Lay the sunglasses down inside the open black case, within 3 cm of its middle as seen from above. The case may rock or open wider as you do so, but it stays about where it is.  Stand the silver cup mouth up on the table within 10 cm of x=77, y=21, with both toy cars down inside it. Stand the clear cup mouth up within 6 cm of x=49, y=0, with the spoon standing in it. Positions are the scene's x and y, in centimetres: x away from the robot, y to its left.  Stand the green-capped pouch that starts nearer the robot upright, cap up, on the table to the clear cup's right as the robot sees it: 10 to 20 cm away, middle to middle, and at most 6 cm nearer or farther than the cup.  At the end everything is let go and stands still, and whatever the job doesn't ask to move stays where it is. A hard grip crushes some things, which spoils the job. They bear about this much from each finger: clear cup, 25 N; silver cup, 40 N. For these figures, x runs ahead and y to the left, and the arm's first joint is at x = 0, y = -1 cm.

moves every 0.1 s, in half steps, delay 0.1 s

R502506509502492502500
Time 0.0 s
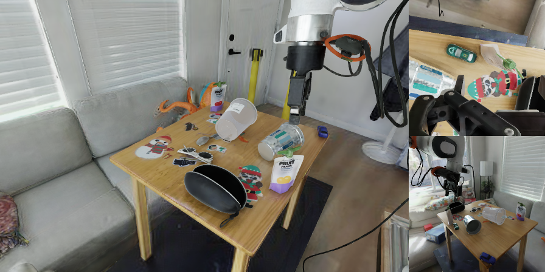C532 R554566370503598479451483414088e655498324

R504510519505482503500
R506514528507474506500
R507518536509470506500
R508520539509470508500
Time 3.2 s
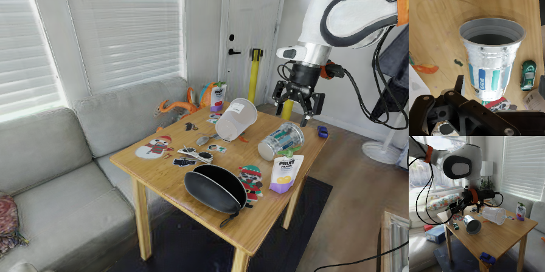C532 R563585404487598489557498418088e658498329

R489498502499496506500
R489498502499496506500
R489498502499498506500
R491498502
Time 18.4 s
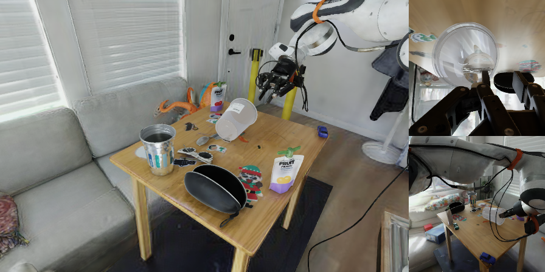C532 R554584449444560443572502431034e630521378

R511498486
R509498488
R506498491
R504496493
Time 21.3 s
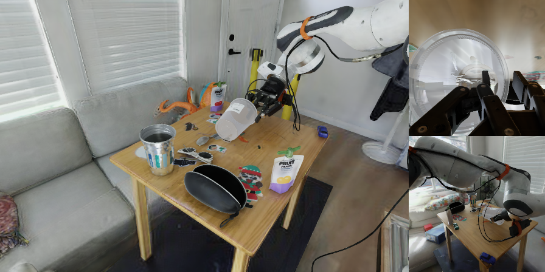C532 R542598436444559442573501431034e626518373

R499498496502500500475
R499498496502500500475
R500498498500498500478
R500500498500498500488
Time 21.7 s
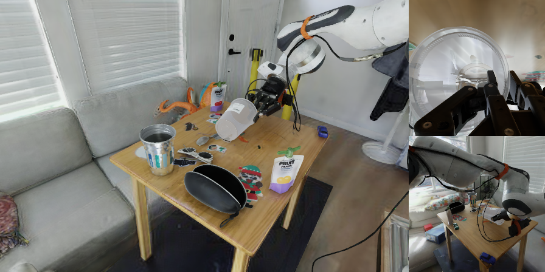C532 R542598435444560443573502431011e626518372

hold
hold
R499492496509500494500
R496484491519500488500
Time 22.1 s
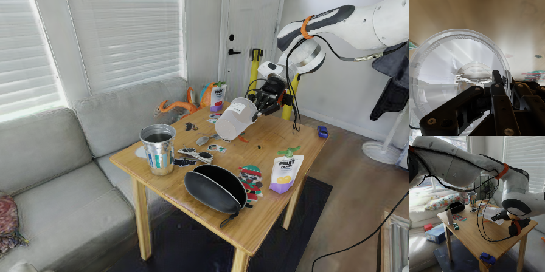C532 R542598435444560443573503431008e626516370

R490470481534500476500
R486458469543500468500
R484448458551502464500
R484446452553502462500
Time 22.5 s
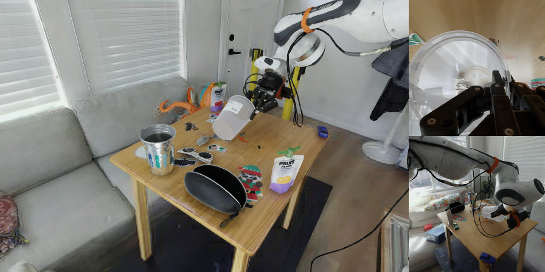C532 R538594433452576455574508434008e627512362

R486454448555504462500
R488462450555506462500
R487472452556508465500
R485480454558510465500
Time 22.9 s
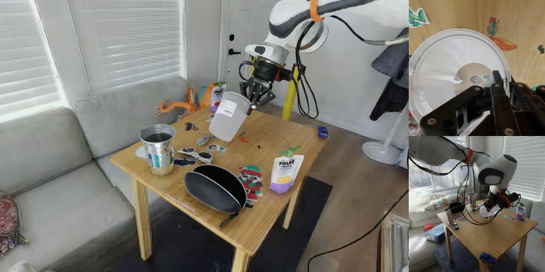C532 R534587426468593480577513437008e631504349

R485486456558510469500
R484490460559512471500
R481494461561512474500
R481496465562512476500
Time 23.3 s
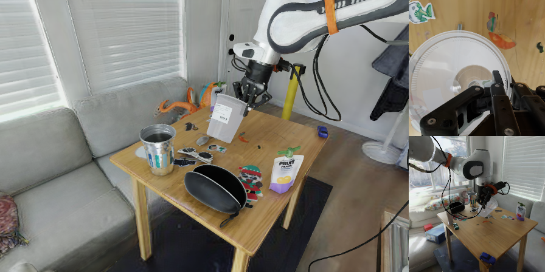C532 R531585418484598510578519440008e635501339

R472498466563514482500
R466498468564514489500
R463500474560512494500
R462502478558510496500
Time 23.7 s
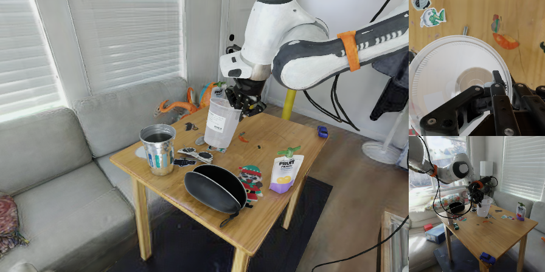C532 R526586411494591541579530446009e635500335

R460500494546508497500
R456498507535508499500
R453486527520508500500
R451474541512510500500
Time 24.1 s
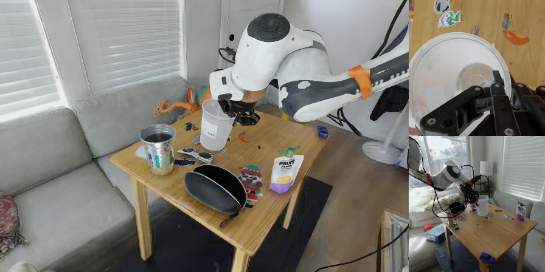C532 R521586407495581558580538453009e634500333

R458454542508510502500
R466440538506510501500
R507436514503502496500
R543438491500496492500
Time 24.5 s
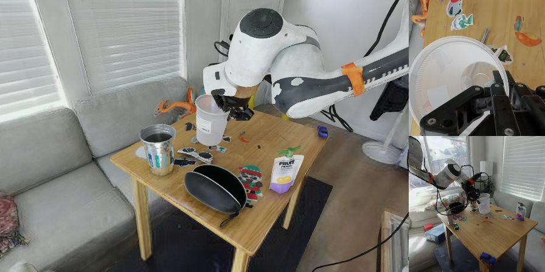C532 R517580410494580560579541454009e633500333

R571446472498492489500
R590450462496490489500
R611464448496488489500
R627474439497486487500
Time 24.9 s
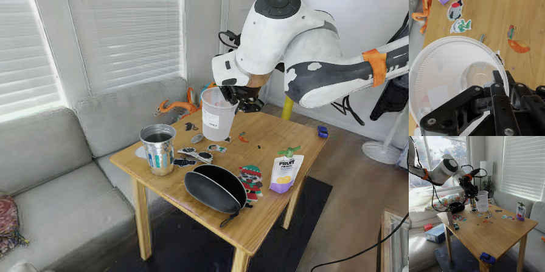C532 R525574405493581558584536459009e642499329

R627490439497486487500
R620500443496486489500
R613520448496486489500
R606538453496486489500
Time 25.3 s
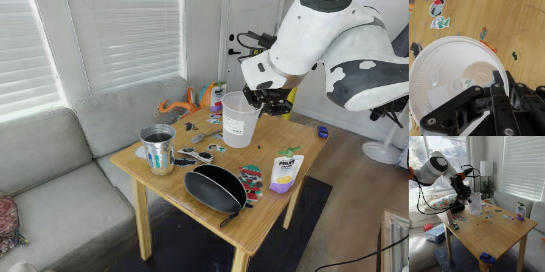C532 R541575396494582556589530466009e657498322

R587540463496488491500
R570534470497490495500
R540516484498494500500
R519502496
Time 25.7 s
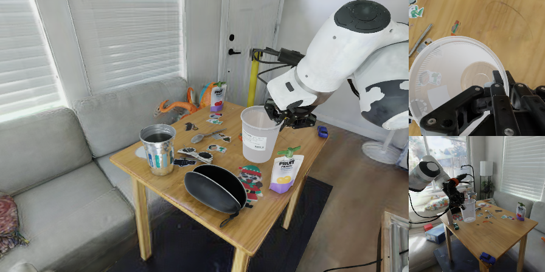C532 R553582390495583555593524471009e666500317

R505492503
R496488507
R494488509
R492486509
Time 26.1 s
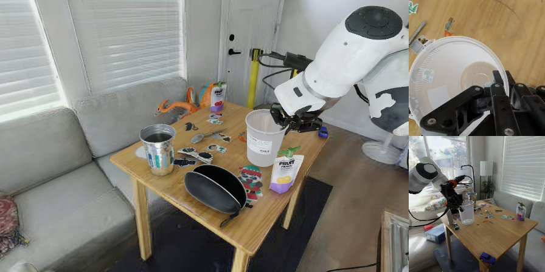C532 R555582389494583555593525472009e669500316

R494488509
R494488507
R493490505
R493494503
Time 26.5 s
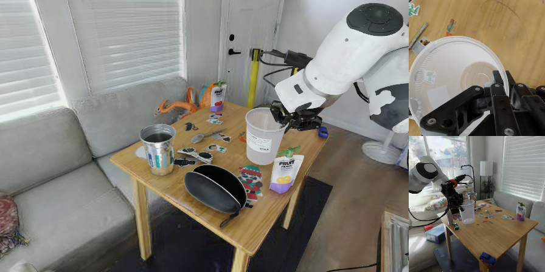C532 R554581390493583555592526472009e669500317

R496498501
hold
hold
hold
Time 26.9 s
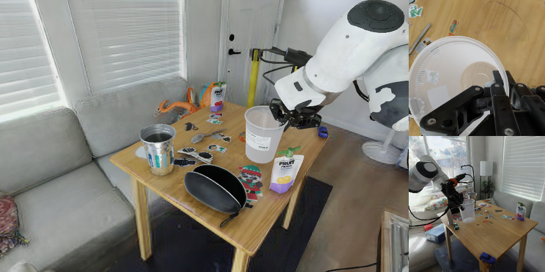C532 R554580390493583555592526472009e669500317

R500506502490500500500
R500510502482500500500
R499514504479500502500
R497518505484502501500
R495520503490500500500
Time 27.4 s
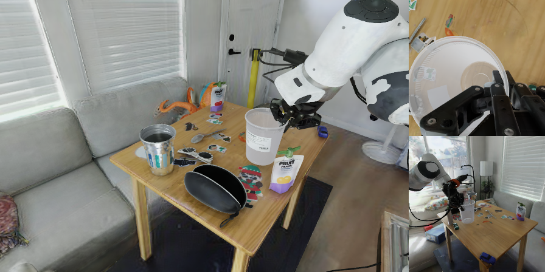C532 R554582391493588547592524469009e669500318

R494524501
R494518499
R494512499
R494508499
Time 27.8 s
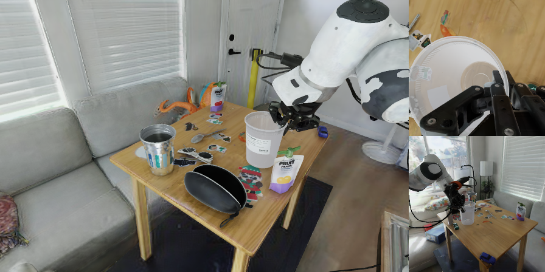C532 R554584391494589546592523469009e668500319

R496506499
R496504499499500504523
R498506500500500502523
R500506500500500502520
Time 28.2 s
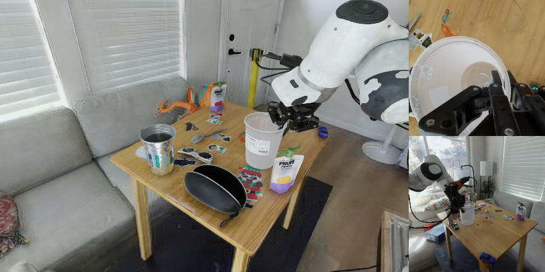C532 R554584391493589546592523469021e668500320

R500506498500500500510
R502506498
R502504498
hold
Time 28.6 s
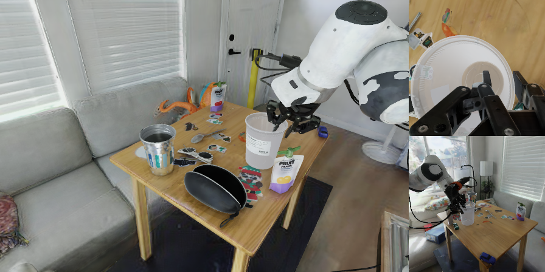C532 R554585391493589545592523469032e668500320

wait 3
R503472486
R506446473
R502422472498504500500
R501404476496508499500
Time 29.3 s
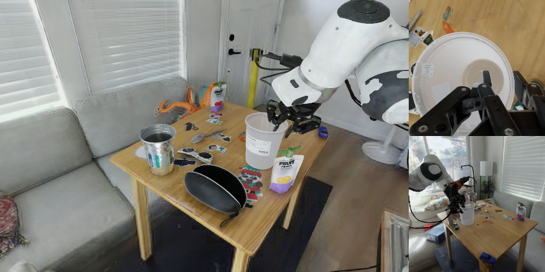C532 R553582389492589545592524469032e668500319

R489406502493512496494
R478418526487516495494
R466430546483518492500
R455440560479520492500
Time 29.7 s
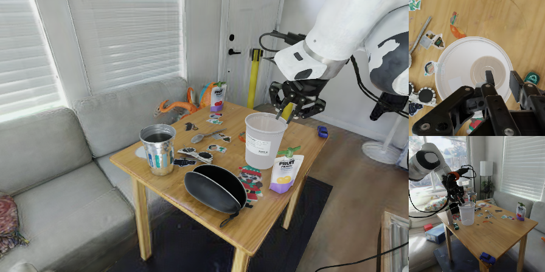C532 R551569389493591541589525462026e667500320

R441442576477522491500
R433440586473524490500
R428452589473526490500
R424464590473524492500
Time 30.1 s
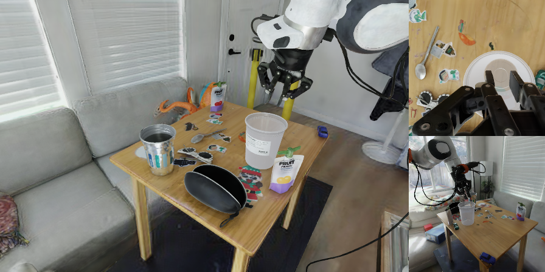C532 R544562399497595531584519449026e655498327

R411480604471528494500
R400490616466530495500
R402500616468530495500
R405508611470526496500
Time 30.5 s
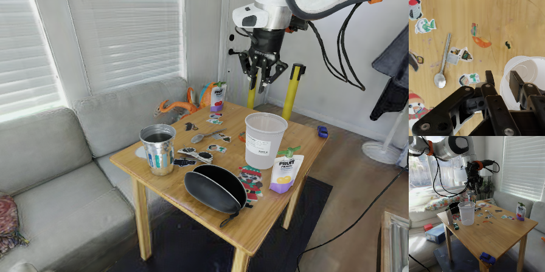C532 R534560413500599517574512434026e636501337

R415534595472524498500
R422552582471524500500
R434564570478518499500
R444566562484514499500
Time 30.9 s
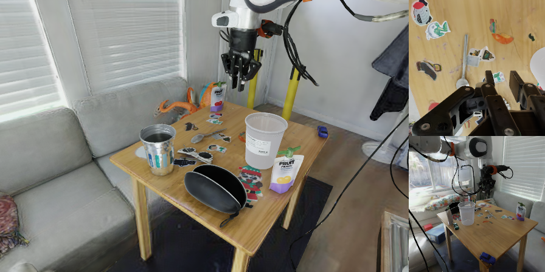C532 R523567426499600504566504425026e618509349

R453564551490508498500
R458560544493506496500
R460558543
R460558545
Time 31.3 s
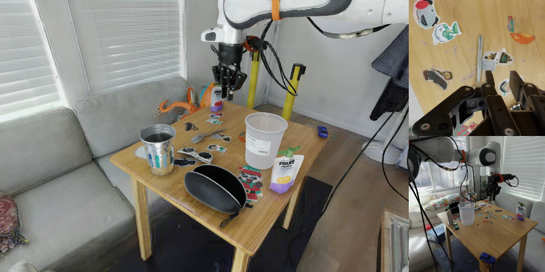C532 R517578433500600501563501423026e609517356

R464552544
R465548542
R473530531
R479512520
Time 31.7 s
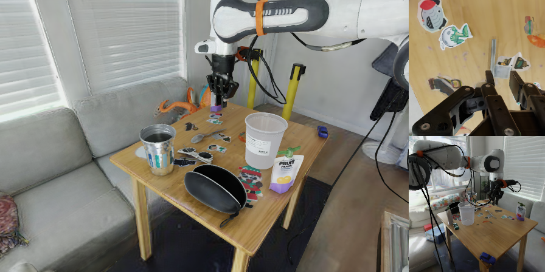C532 R513587438501600500562499422026e604523360

R487500514
R490494508
R495492505
R495496505
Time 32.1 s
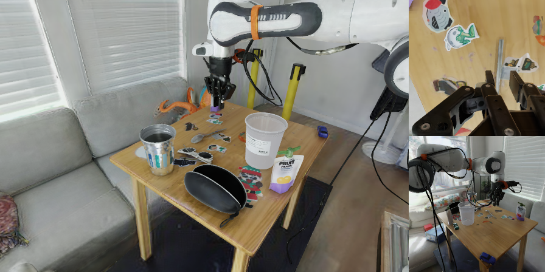C532 R512587439501600501562500422026e603525361

R497498504
hold
hold
R503500496
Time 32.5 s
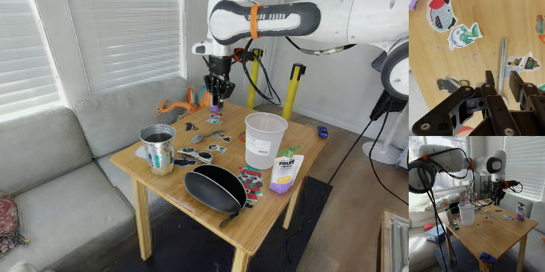C532 R511587440500600500562500422026e602526362

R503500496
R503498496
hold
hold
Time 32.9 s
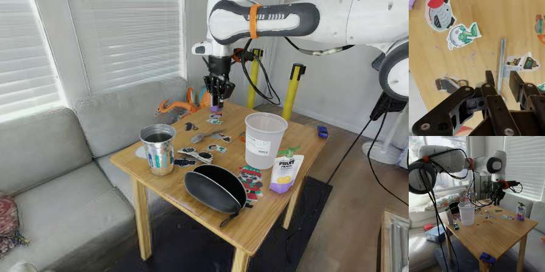C532 R511587440501600499563499422026e602526362

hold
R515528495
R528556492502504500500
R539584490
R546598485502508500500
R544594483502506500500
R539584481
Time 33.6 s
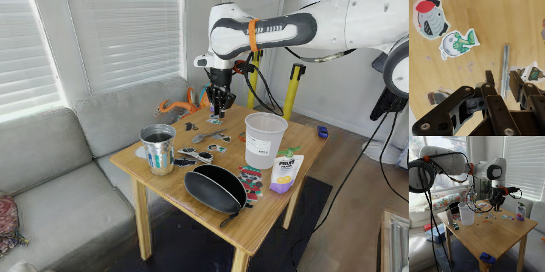C532 R514601440501600499561498421026e603525362

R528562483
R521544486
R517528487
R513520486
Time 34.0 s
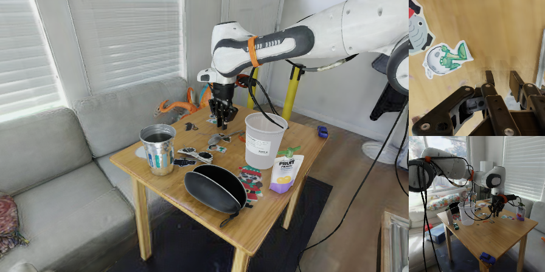C532 R516610439502600498561497421026e604524361

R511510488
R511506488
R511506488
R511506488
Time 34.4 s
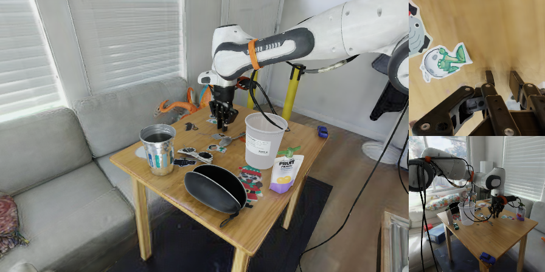C532 R517611439501600499561498420026e604523361

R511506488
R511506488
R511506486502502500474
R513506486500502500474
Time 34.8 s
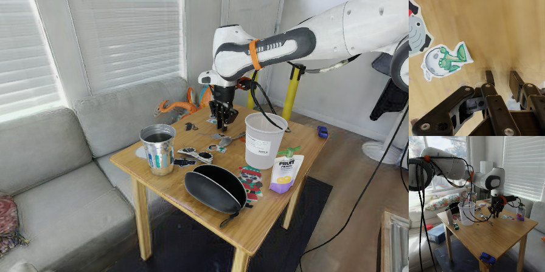C532 R516610439500600500561500421023e605522360

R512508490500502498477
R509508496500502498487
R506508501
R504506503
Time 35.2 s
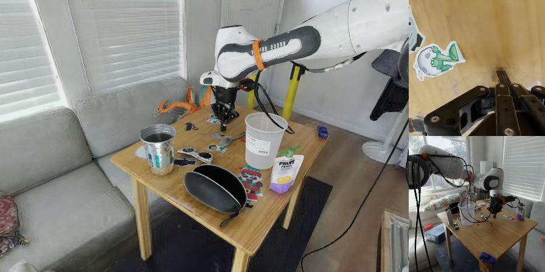C532 R518611437499600500560500420000e606521359

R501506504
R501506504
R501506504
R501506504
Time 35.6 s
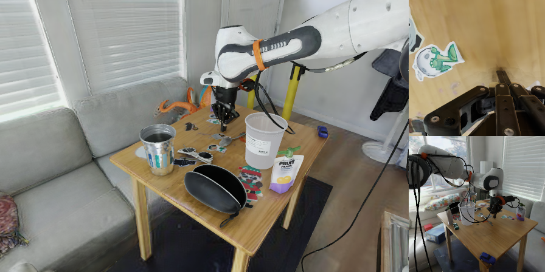C532 R518611437500600500560500420000e606521359

R501506504
R501506504
R501506504
R501506504
R501506504
R501506504
R501506504
R501506504
R501506504
R504480503500500498526
R508454502500500498526
R538444494498502500523
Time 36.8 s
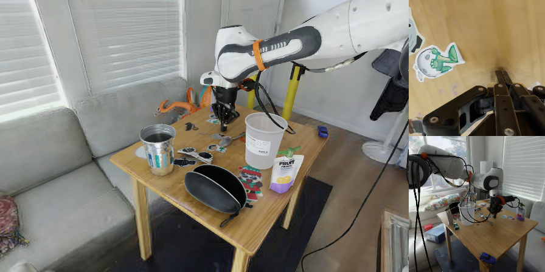C532 R519610438501600501560500420012e607520359

R565434483498502500514
R592438472
R614446461497502504500
R616464453
